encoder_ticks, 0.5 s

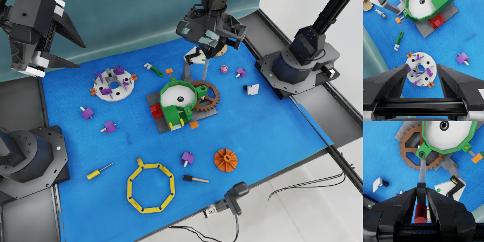R joints -6 -1 7 1 83 -45, 38 -116 225, -1 0 -100, 78 63 -1, 12. L joints 21 -38 29 -12 67 64, 61 208 312, 2 -55 -83, -75 54 -38, 40. Camera -331 135 646, 42 -20 -89, -39 -92 2
1975,2035,2122,2055,2987,1533,12,2292,1615,2377,1911,2811,2778,40

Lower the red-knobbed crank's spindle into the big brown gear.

1974,2044,2145,2060,2963,1523,0,2283,1562,2426,2011,2785,2737,40
